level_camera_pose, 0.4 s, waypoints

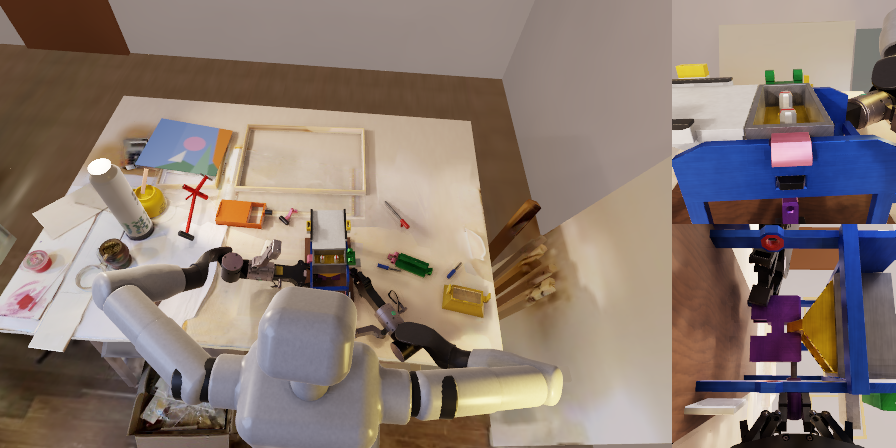R 82 1081 572, -56 0 83, 0 -100 0, 12. L -27 1113 577, 96 26 3, 3 1 -100, 14. Camera 1152, 2 82 57, 100 -3 0
R520770393444500583500400500012 L493778394596526503503501400014

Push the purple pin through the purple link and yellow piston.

R517770393444500583500400500001 L493778394596526504503501400000
